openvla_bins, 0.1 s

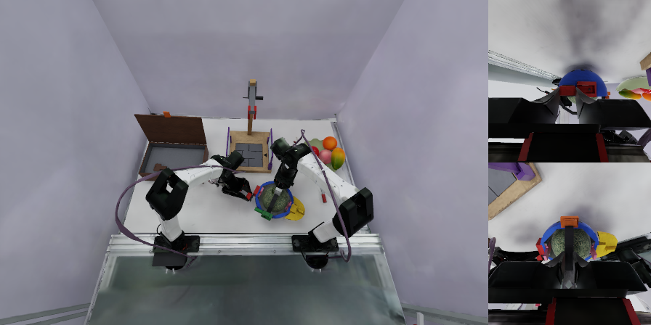R 162 100 890, 2 38 92, 89 41 -19, 18. L 13 155 933, 40 63 66, 45 -77 46, 33. Camera 973, 2 -50 -87

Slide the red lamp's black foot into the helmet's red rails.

128 128 128 128 128 128 0 128 128 128 128 128 128 0
